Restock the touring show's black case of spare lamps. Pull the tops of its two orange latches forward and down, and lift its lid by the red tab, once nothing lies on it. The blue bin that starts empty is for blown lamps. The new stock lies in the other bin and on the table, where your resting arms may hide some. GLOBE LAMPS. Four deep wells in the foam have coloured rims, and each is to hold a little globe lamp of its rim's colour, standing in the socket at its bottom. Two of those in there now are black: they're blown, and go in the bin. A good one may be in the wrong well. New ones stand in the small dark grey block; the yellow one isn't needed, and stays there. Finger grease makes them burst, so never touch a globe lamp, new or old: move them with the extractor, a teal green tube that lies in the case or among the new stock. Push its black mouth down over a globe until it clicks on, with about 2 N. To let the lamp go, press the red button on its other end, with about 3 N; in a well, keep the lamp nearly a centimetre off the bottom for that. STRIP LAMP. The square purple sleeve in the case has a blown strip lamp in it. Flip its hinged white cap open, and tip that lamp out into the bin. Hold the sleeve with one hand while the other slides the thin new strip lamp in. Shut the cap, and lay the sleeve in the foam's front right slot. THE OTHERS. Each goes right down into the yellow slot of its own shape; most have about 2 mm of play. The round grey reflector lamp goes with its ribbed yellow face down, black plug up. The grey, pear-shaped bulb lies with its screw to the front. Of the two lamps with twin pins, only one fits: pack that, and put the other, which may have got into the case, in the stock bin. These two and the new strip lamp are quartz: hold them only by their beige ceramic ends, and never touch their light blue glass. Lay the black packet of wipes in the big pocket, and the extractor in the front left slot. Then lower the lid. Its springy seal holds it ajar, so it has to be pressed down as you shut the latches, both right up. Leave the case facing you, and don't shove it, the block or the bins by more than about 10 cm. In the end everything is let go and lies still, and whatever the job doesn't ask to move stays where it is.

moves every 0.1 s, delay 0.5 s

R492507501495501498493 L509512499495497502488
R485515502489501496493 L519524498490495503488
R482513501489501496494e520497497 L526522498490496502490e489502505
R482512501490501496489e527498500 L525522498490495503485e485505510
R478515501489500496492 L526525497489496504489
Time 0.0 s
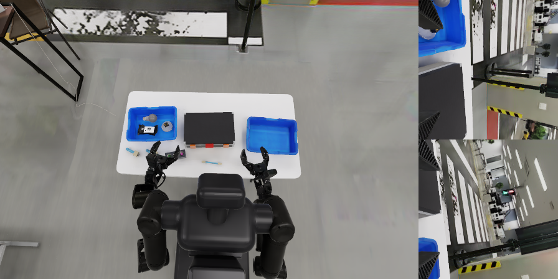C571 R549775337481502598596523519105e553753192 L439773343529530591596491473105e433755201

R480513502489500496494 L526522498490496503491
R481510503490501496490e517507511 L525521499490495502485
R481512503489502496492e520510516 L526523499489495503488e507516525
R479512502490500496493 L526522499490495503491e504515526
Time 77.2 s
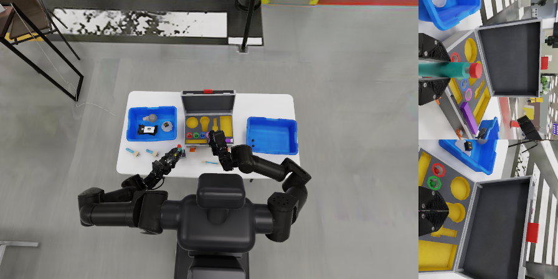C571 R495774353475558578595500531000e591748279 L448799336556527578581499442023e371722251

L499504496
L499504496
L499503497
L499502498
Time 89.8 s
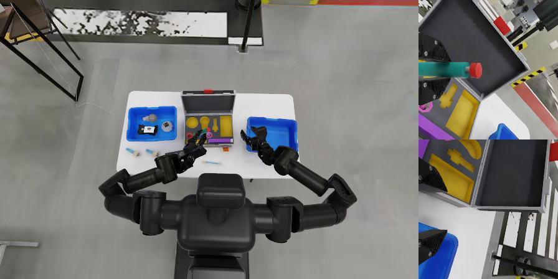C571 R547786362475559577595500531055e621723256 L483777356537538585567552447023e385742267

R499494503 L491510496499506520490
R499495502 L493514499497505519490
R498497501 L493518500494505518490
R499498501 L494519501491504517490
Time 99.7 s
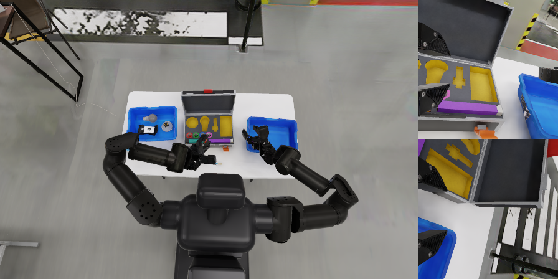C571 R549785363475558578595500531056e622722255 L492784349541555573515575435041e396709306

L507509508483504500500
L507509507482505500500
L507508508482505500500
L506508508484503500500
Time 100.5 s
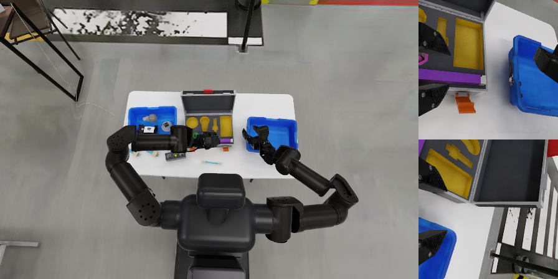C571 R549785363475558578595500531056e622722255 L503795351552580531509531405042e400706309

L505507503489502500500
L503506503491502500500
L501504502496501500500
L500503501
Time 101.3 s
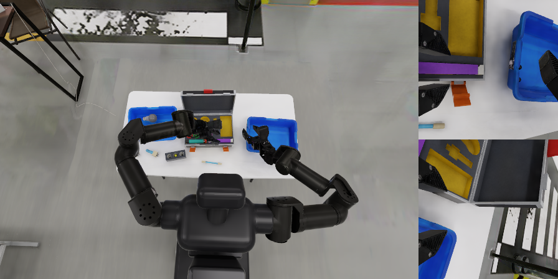C571 R549785363475558578595500531056e622722255 L506799354553585500501500400042e409707314

hold
hold
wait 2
L500512501
L501523502
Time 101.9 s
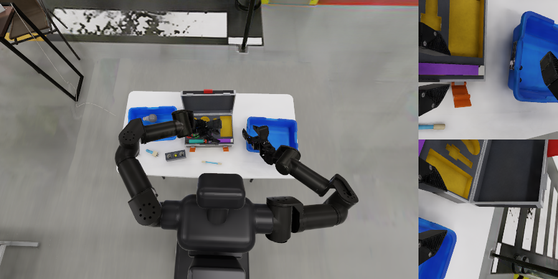C571 R549785363475558578595500531056e622722255 L506800354553585500501499400042e410708314

L499528500
L499524500
L499517500
L500511500
L500505501500499500466
L500501501500499500466
L500500500500500500475
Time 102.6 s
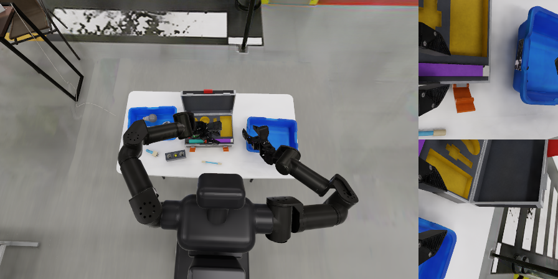C571 R549785363475558578595500531056e622722255 L506808354553585500500499400042e411712315

L500500501501500500489
L500500501501500500489
L500500500500500500489
R485499495502493499500
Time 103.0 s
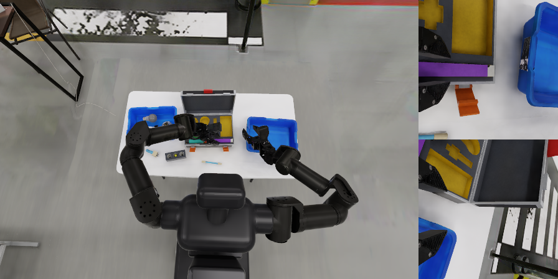C571 R549785363475558578595500531056e622722255 L506812354553585500501499400027e413714314

R470498491503485498500
R475500491501488499500
R477499493501489499500
R470499490502486498500
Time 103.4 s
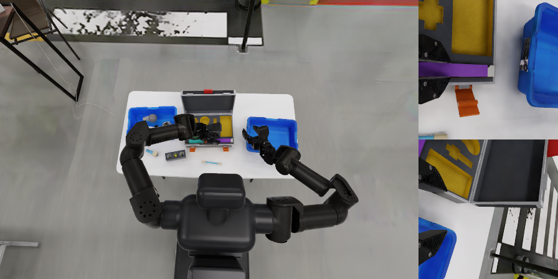C571 R549785363475558578595500531056e622722255 L506812354553585500501500400020e413714314

R476499492502489499500
R479499493502490499500 L497485501501501500490
R477499492502489499500 L494470501501502500490
R475499492502488499500 L495463502
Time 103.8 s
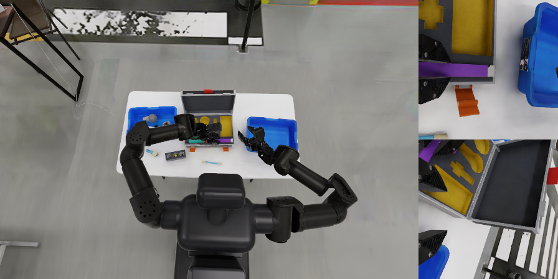C571 R540785361464556575589497545056e621722256 L506812354553585500501499400020e412714314

R474499492502488499500 L487468504503506499490e480488493
R472499491502487498500 L478472504505511498490e475491488
R475499492501488498500 L475477506505510498490
R475498492502488498500 L475478504505511498490
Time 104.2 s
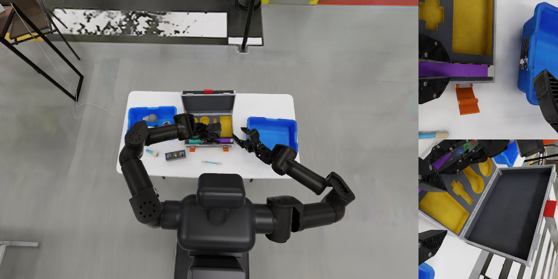C571 R530784357453555569580493559056e620724258 L505809354553585499500499400020e411713314

R474498492503487498500 L473477503505512498490
R476500492502488499500 L474480505504510498490
R476500493501489499500 L475479505504510498490
R476500492501488498500 L474479505505510499490
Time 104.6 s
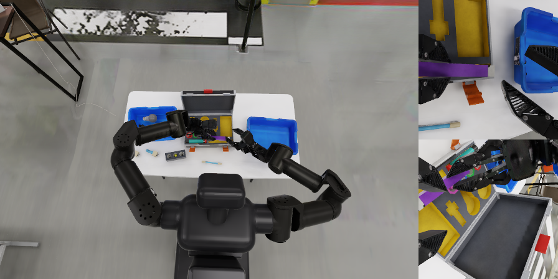C571 R519784354442554561568490573056e618726261 L499797355554584497490503401020e403707311

R477499493502489498500 L474480507505509499490
R488500497501494499500 L486487504503505499490e491501492
R489501497501495500500 L487490504502504499490e493502493
R489501497501494499500 L489490501502505499490
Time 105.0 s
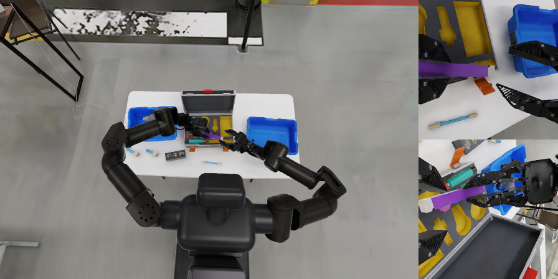C571 R509783350433553552554486583056e616729265 L489789355555583493473509404020e396703307

R488501496501494499500 L488490504503504499490
R492500498501496499500 L490490504502504499490
R494501497500497499500 L492491504502503499490
R494501498500497499500 L493492504502502499490
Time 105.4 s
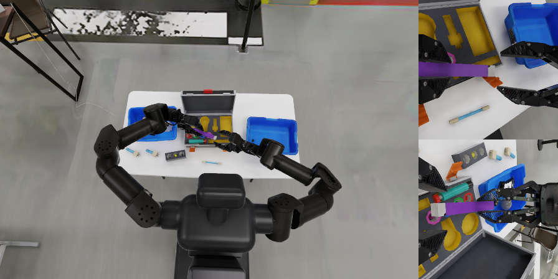C571 R501782348428553544543484589056e613731269 L480783356555583490463514408020e391702303

R494501498500497500500 L494493503502502500490
R495501498500497500500 L494494503502502500490
R496501499501497499500 L494493503502503499490
R496500499 L495494503
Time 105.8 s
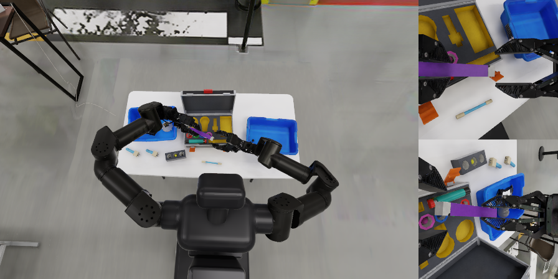C571 R497782346426554540536482592056e611732271 L476780356556582488457516411021e389701301

R498501499 L497496503
L500497502
L500497502
L500498502
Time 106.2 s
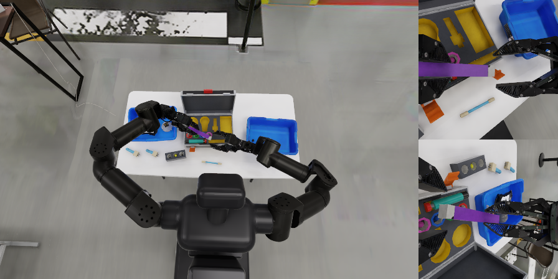C571 R494782346424554537532481593056e610732273 L474778356556582488454518413021e388701300

L500498502
L500498501
hold
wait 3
R495500506
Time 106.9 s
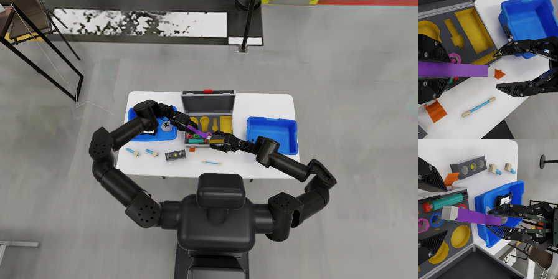C571 R494782345424554536531481593056e610732273 L473777357556582488453519414021e388701300

R490500512499499500500
R489501516
R490501517499500499500
R496501514
R503498512
R507499508
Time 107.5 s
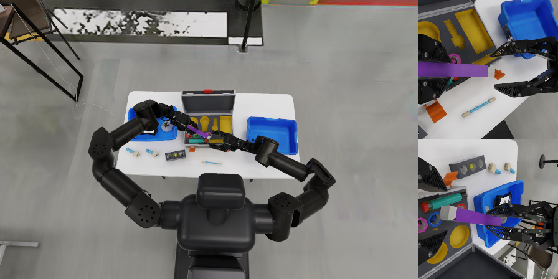C571 R492782346424554536530481593056e609733275 L473777357556582488453519414021e388701300

R506499504
R509499503
R511499503
R512499503
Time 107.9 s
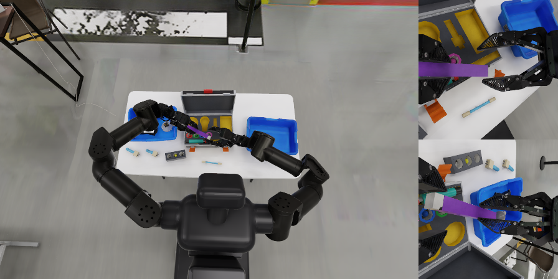C571 R489782352424555535529482594056e605735280 L473777357556582488453519414021e388701300

R511498502
R512498505
R512497509
R511497511
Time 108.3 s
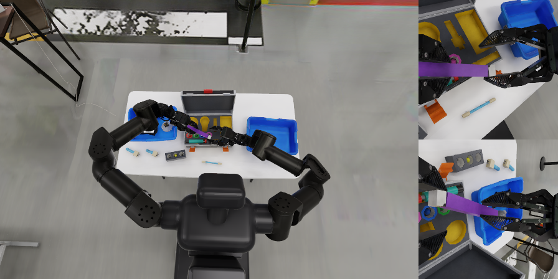C571 R490782353424555534529482594056e605734279 L473777357556582488453520414020e388701300

R512497513
R511496513
R510496512
R509497506
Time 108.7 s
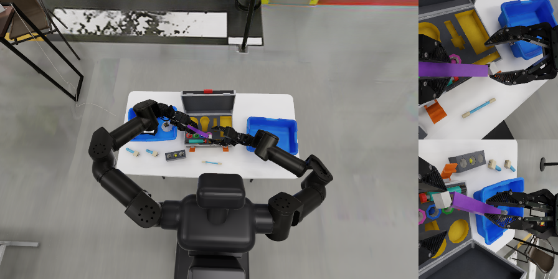C571 R493781352423555533529483594056e607732278 L473777357556582489454520414020e388701300

R511498502
R511499500
R510499499
R509500498
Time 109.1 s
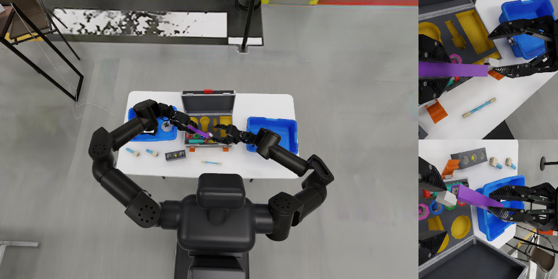C571 R496781355424555534529482594057e608731278 L473777357556582489454520414020e388701300

R506500498
R503500498
hold
hold
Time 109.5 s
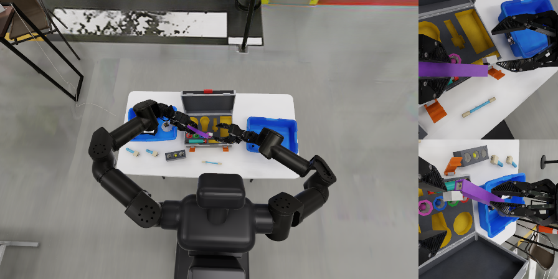C571 R499780356424555535530482594057e609730277 L473777357556582488453519414020e388701300

hold
hold
hold
hold
